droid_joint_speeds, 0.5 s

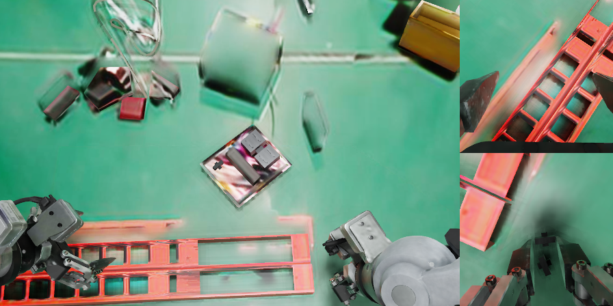R joints 39 44 -115 129 119 -15 42, 286 -148 15, 17 12 -98, 56 -83 0, 25. L joints -73 10 129 -128 -48 35 22, 330 232 116, 34 -45 -82, -79 -62 1, 88. Camera 116 32 991, 37 0 -93, 0 -100 0

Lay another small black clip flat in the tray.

[0.19, -0.06, 0.04, 0.10, 0.14, -0.13, 0.03, 1.00, 0.00, 0.00, 0.00, 0.00, 0.00, 0.00, 0.00, 0.00]
